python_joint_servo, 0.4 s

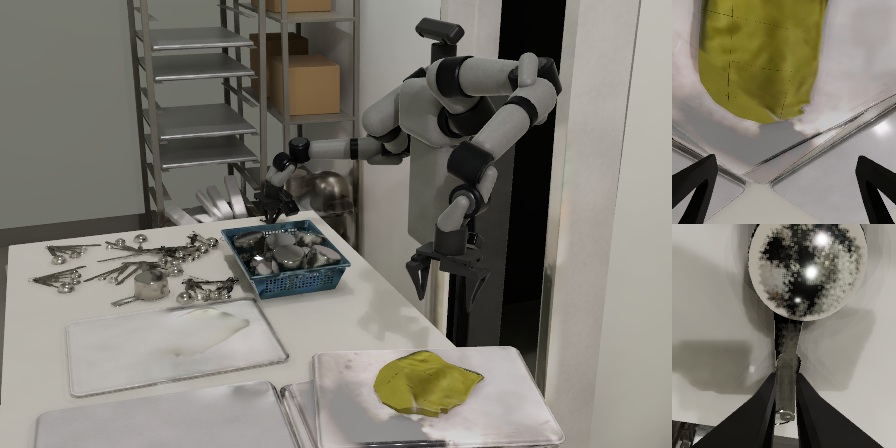R joints 38 54 47 -111 -46 -37 -78, 274 -518 16, 6 -21 -98, 95 31 0, 12. L joints -53 101 -59 -86 -56 -62 -20, 249 554 228, 6 6 -100, -62 79 0, 89. Camera 873 1698 840, -32 -88 -34, -94 34 0
right.servo_j([0.664, 0.942, 0.816, -1.944, -0.803, -0.646, -1.368])
right.gripper.move(0.012)
left.servo_j([-0.919, 1.765, -1.032, -1.498, -0.982, -1.075, -0.354])
left.gripper.move(0.089)

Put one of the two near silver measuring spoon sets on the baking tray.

right.servo_j([0.685, 0.949, 1.070, -2.132, -0.508, -0.671, -1.681])
right.gripper.move(0.000)
left.gripper.move(0.090)
